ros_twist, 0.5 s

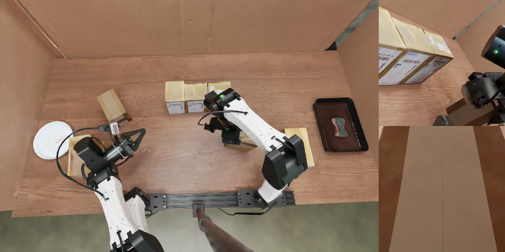R 255 -151 140, -11 -41 -90, 96 -27 0, 79. L 246 213 239, 66 -75 -9, -48 -51 72, 0. Camera 34 43 908, 32 0 -95, -3 -100 -1

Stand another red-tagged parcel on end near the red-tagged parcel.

right_twist: {linear: {x: 0.001, y: -0.002, z: -0.031}, angular: {x: -0.03, y: 0.01, z: 0.00}}
right_gripper: {position: 0.068}
left_twist: {linear: {x: 0.000, y: 0.000, z: 0.000}, angular: {x: 0.00, y: 0.00, z: 0.00}}
left_gripper: {position: 0.000}
